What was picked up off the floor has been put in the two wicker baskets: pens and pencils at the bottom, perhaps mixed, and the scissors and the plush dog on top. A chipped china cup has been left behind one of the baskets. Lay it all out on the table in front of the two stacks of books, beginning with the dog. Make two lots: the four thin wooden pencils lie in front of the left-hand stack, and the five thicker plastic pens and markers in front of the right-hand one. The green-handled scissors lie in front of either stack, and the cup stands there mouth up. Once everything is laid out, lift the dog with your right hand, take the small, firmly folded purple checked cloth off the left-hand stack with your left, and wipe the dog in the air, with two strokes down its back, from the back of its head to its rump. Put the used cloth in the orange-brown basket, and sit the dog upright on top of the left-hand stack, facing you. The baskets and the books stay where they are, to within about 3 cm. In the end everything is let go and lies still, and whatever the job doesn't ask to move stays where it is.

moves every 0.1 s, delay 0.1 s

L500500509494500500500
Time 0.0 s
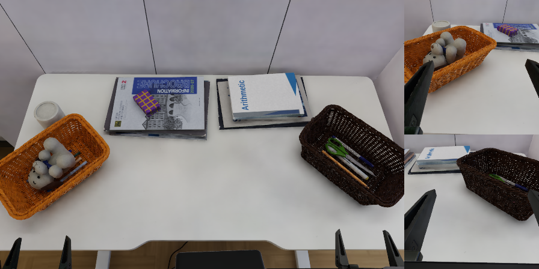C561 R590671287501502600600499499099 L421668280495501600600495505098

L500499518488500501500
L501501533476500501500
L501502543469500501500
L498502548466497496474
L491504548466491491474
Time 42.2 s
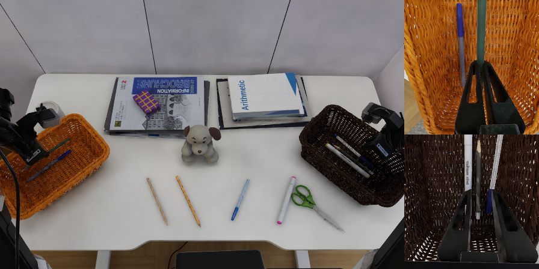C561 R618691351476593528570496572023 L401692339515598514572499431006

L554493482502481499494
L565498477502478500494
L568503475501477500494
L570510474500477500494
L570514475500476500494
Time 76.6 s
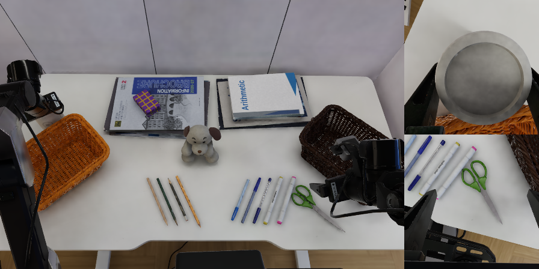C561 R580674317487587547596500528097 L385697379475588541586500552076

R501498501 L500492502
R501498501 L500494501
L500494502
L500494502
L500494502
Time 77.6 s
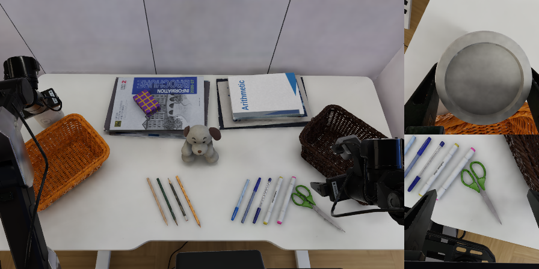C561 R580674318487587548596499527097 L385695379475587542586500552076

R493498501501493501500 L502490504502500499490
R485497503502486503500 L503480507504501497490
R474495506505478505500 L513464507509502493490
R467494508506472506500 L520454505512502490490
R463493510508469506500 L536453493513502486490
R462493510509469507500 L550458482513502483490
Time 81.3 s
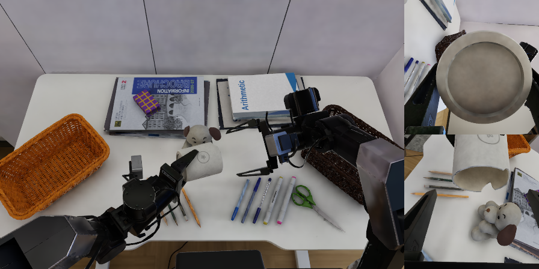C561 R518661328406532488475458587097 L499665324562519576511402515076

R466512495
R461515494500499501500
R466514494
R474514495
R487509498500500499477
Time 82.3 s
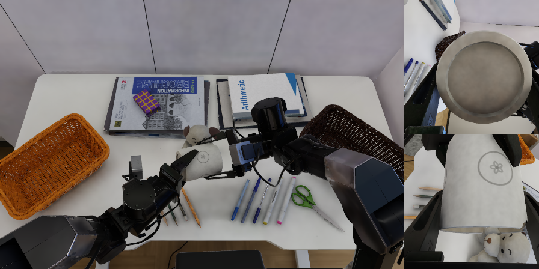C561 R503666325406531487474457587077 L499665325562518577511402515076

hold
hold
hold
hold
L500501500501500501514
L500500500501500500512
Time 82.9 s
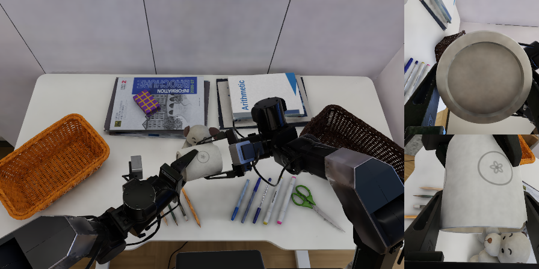C561 R503666325406531488474457587077 L499665325562518577511402514078

L493499491500500500520
L485499483499500501511
R500498499 L472495471500500503507
R500497500 L463494465501500505500
R506501505505499496490 L460498474506501516500
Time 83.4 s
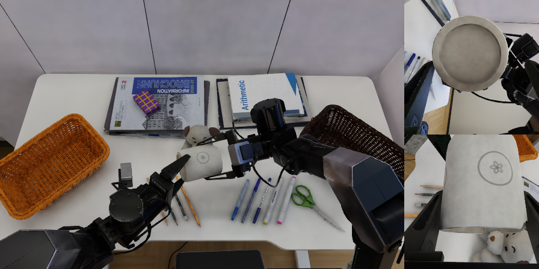C561 R503668325406533488474459588077 L491662315562518577513402512097

R512505509509498491490 L460505488509502527500
R522510519513498484490 L461508500509502530500
R529514526517498479490 L462508505509503530500
R533516530518497476490 L463506508509504531500
R533516529518496475490 L462507508508505531500
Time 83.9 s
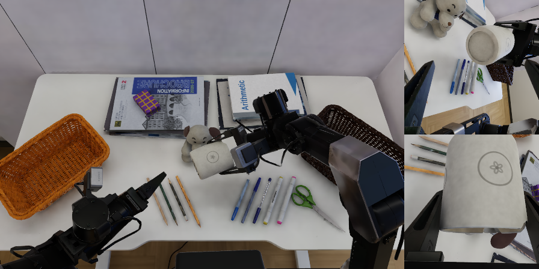C561 R514676333422562495454449573077 L473665312554536576563422493097

R533517529517496474490 L462506508507506530500
R533517528517495474490 L460507508506506530500
R533518528517494474490 L459508508505507530500
R533518528517494474490 L459508508504508530500
R532518527517494473490 L458508508503508529500
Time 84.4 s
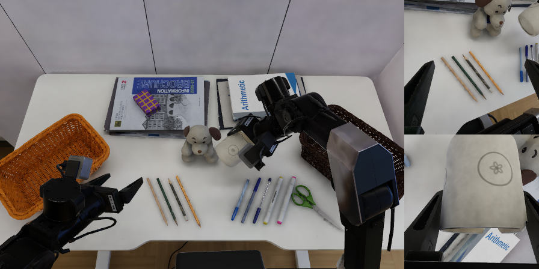C561 R533687349463591517422460547077 L453668315540556573592474470097

R532517526517494473490 L458508508503509528500
R530516526516493473490 L467507506501507520500
R529516524515492472490 L476506504499504513500
R527518522514492473490 L487506501497502506500
R526519521513493474490 L494505500497500501500
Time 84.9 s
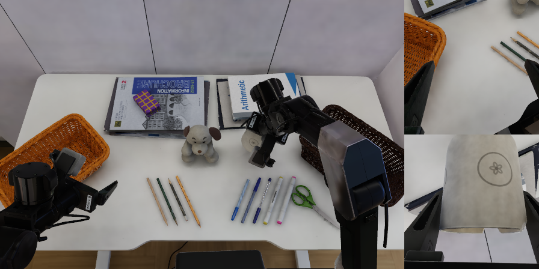C561 R547694362500591541405487529077 L442669317532563571591500459097

R516525512508496483490 L498505499
R507530505503498492490 L499505499
R501525500500498497490 L499505498
R501517500 L499505498
R500506501 L499503499
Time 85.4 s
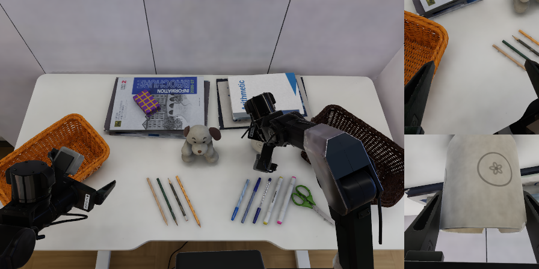C561 R552705365512587547403500524077 L442670317532563570591500459097

L499502499
hold
hold
hold
R500500500500500499514 L503503510499495501486
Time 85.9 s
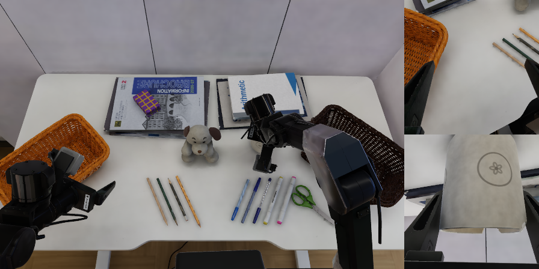C561 R552705365512587548403500524077 L441670317532564570591499459097

R500500500500500499510 L507506520498491501486
R499492496500500500520 L516510539497487501491
R497484492500500500512 L521513552497482501500
R496471488500500500507 L527518562498479502500
R494463487 L529520565499477502500
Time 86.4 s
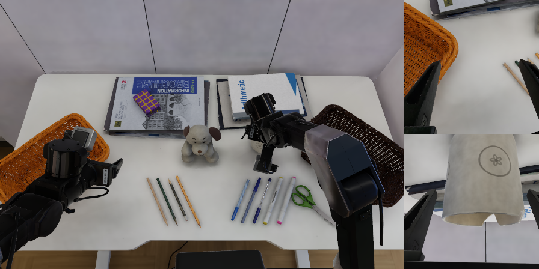C561 R551700363513587548403501524097 L445675336508568573599499489084

R489468486503509509500 L530520567501477502500
R483478485505517518500 L530519568503478502500
R481492485505520521500 L529520568505478502500
R482502487505522522500 L529520568506478502500
R481507487504522523500 L528519563507480502500
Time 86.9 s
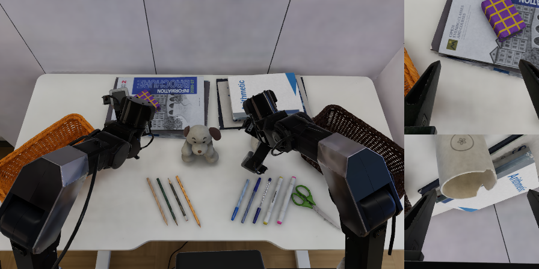C561 R544690358502585553419470550097 L455684369474563573595502532084

R480508487503521523500 L526518559509482502500
R479507488504520523500 L521513544508487501500
R478506489504520524500 L516509531506491501500
R478507488504520524500 L510503516503496500500
R477507488504520524500 L506499506
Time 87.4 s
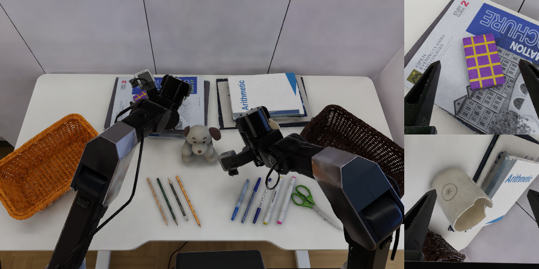C561 R533693353487578561465439571097 L461691388457556571586501551084

R477506488504520524500 L503496501
R477506488503520524500 L503497500
R476506489504519525500 L502497500
R476506489504519525500 L502497500
R477507490503519524500 L502498499
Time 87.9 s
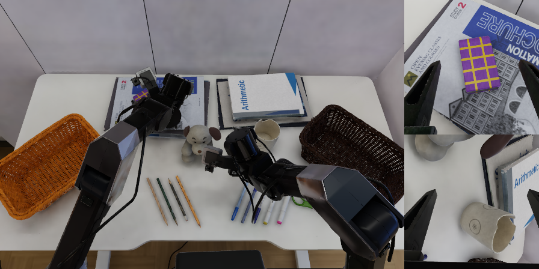C561 R522693349478564573525431568097 L461691389457556571586501552084

R478509491503519524500 L502498499
R478508493504519524500 L501498500
R479508493503519524500
R480507494503518524500
R480506496504518524500
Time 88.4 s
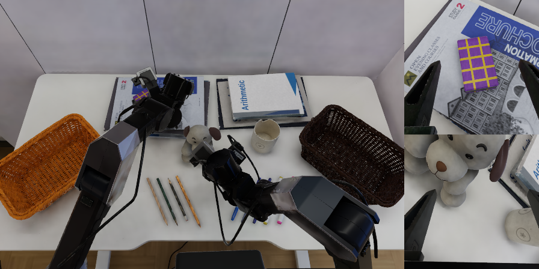C561 R512693347480550585575452546097 L462690389457556571586500551084

R482506498504519525500
R482506499503518525500
R482502502504518526500
R482500504505519526500
R485501504504515520500
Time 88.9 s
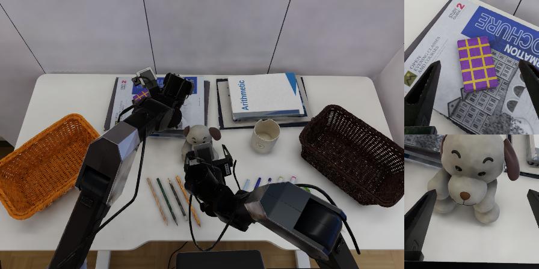C561 R504694347491537593599495511097 L462690389457555571586500551084

R488502502502510515500
R494502501501505507500
R498502500
R500502500
R500503500
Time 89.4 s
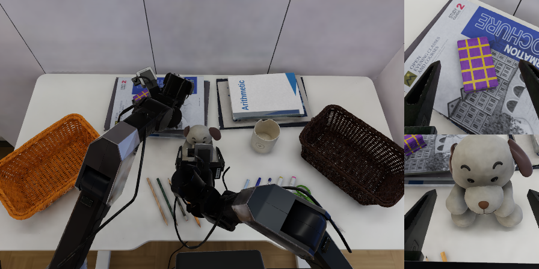C561 R501694347495534594600508503097 L462690389457555572586500551084

R500503500
R500502500
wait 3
R499507505
R499513511
R499522522499501500500
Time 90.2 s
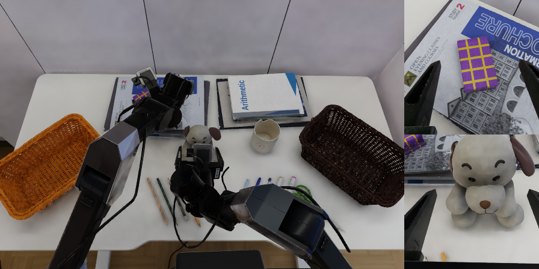C561 R500696349495534594600507503097 L462690389457555572586500551084

R500527530
R501525528
R502522521
R502516512
R502514506
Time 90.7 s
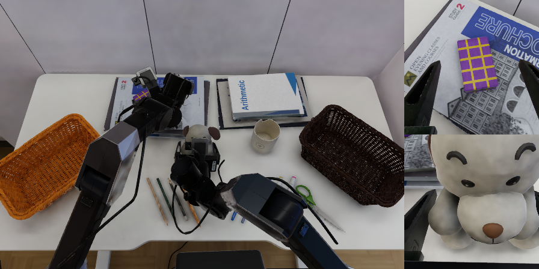C561 R499707359496535594600508502098 L462690389457555572586500551084

R501509502
R502507501
R502505501500501499486
R502504501500500499486
R502504500499500499468
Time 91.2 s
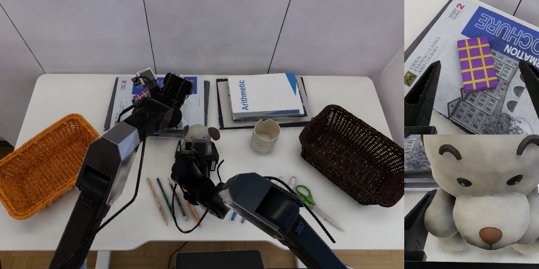C561 R499708359496533594600509502091 L462690389457555572586500551084

R502503500499500499472
R502494499499500499473
R502485498499500499474
R501470497500500500474
R499458497
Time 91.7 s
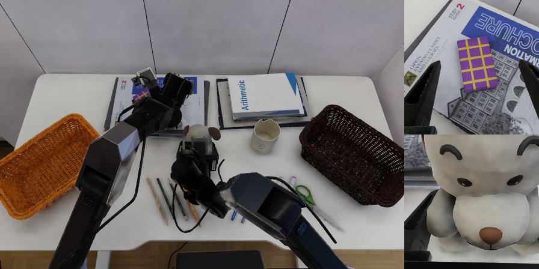C561 R500706358497536593600504502089 L462690389457555572586500551084

R498458498502500503490
R497466498502500503490
R498481499
R498489499
R498494499
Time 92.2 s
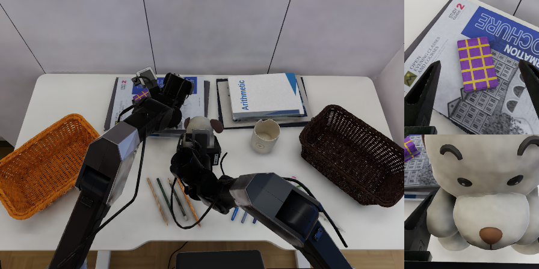C561 R501695358497536593600506501089 L462690389457555572586500551084

R498493499
R498493499
R497493500
R498495500
R499497500
R499498500
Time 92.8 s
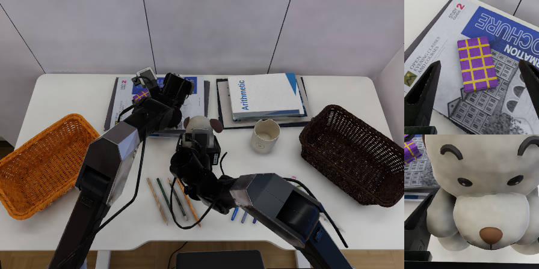C561 R500694358496535594600506502089 L462690389457555572586500551084

hold
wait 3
R502495499498498508490
R503491498496495517490
R507484497493492525490
R512482498491491529490
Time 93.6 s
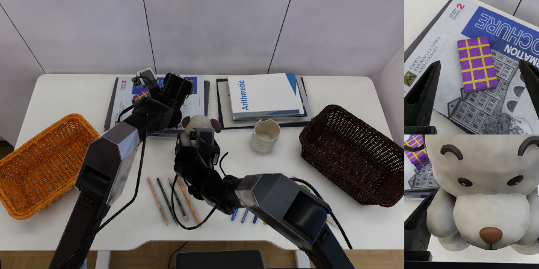C561 R499690356476539589593534510089 L462690389457555572586500551084

R514480498489490529490 L499509502
R514480497488489529490 L497517505
R515480498488489529490 L495529508500499501500
R515480498487488528490 L491539511
R515481498486487527490 L491537510
